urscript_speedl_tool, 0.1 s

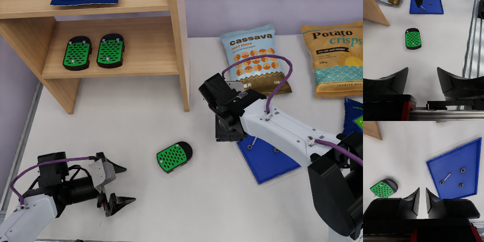R 66 786 353, -1 93 36, 100 1 -2, 17. L -210 794 227, 86 38 33, 36 -2 -93, 83. Camera 852, -7 88 46, 100 8 0

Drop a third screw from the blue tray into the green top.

speedl(in_tool([0.036, 0.093, 0.016, -0.09, -0.54, 0.46]), a=5) # right
rq_move(192) # right
speedl(in_tool([0.000, 0.000, 0.000, 0.00, 0.00, 0.00]), a=5) # left
rq_move(12) # left
